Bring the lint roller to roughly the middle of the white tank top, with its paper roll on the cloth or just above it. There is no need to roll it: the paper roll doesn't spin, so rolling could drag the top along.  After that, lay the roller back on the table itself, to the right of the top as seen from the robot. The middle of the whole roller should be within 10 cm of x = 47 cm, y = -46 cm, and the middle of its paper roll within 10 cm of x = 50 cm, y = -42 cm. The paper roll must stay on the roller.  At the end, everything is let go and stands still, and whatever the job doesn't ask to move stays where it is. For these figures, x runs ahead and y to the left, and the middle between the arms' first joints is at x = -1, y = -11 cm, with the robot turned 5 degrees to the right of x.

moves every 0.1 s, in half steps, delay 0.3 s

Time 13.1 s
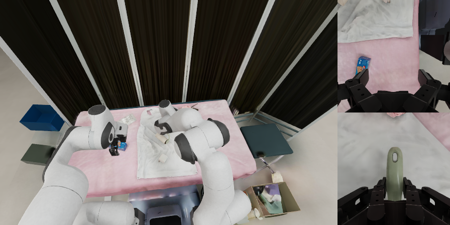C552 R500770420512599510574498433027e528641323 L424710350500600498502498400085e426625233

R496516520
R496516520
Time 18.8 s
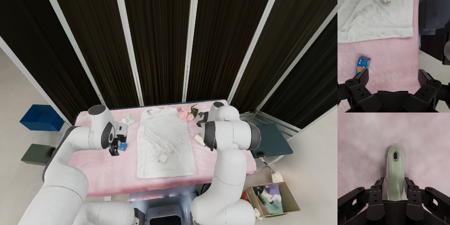C552 R577781415500600500570500428039e557643328 L424710350500600498502498400085e426625233

R506494501
R504494500
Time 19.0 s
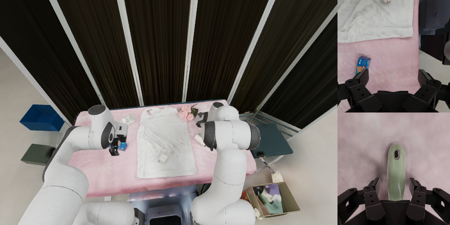C552 R576782415499600500570500428052e557643329 L424710350500600498502498400085e426625233

R502494500
R500494500
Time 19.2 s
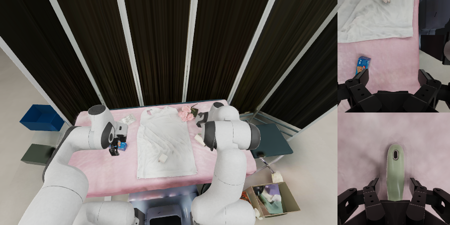C552 R577782415499600500570500428052e558643329 L424710350500600498502498400085e426625233

R500494500
R500494498
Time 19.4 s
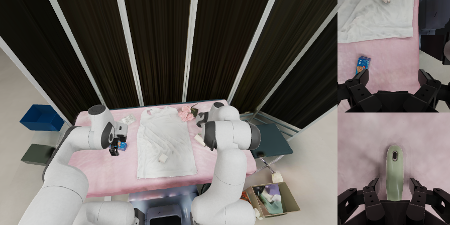C552 R577782415499600500570500428052e558643329 L424710350500600498502498400085e426625233

R500470498500500500533
R500446496500500500533
R501402494500500500530
R499366488496500500521
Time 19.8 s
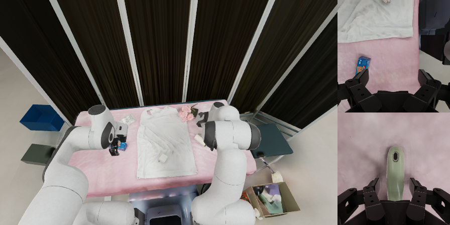C552 R577781415500600500570500428054e558643328 L424710350500600498502498400085e426625233

R500342482496500500512
R500330478
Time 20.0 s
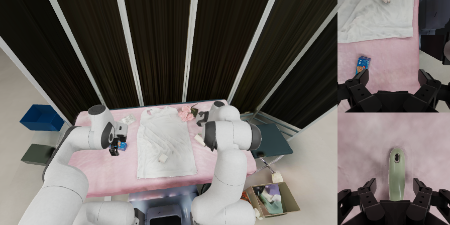C552 R577778416500600502570501428068e558641327 L424710350500600498502498400085e426625233

R502378476494500497500
R502432476492500495500
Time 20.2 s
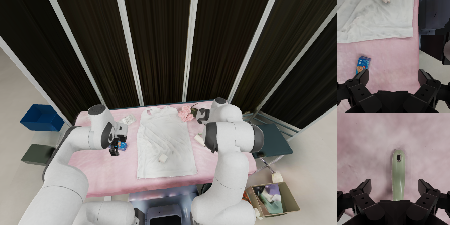C552 R577769417499600502569502428083e557638323 L424710350500600498502498400085e426625233

R502480476492500495500
R504508478490502495500
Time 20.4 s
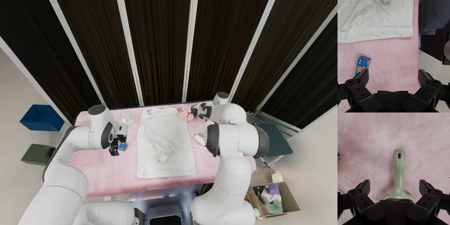C552 R577757418498600503570504428085e557633317 L424710350500600498502498400085e426625233

R504514478490502495500
R504512480492502495500
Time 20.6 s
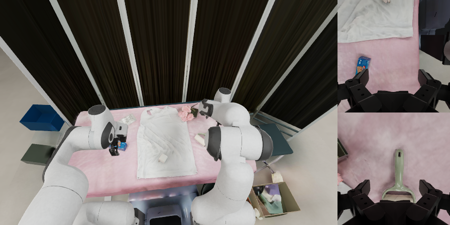C552 R576750418498600504570504429085e556630313 L424710350500600498502498400085e426625233

R503510486494502495500
R501506492
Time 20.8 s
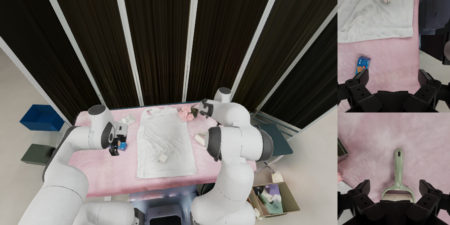C552 R576750417498600503570504429085e556630313 L424710350500600498502498400085e426625233

hold
hold
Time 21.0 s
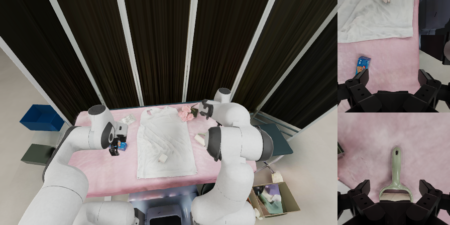C552 R577750415498600501570502429085e556630313 L424710350500600498502498400085e426625233

hold
hold
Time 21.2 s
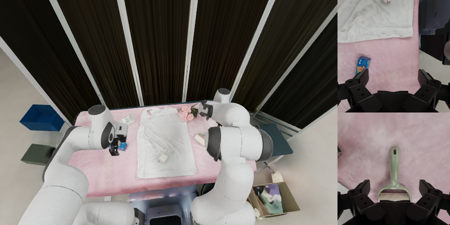C552 R577751415499600500570500429085e556630313 L424710350500600498502498400085e426625233

hold
hold
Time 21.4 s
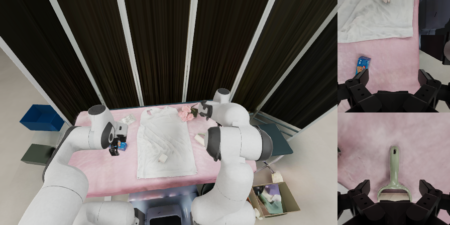C552 R577751415500600500570500428085e556630313 L424710350500600498502498400085e426625233

hold
hold
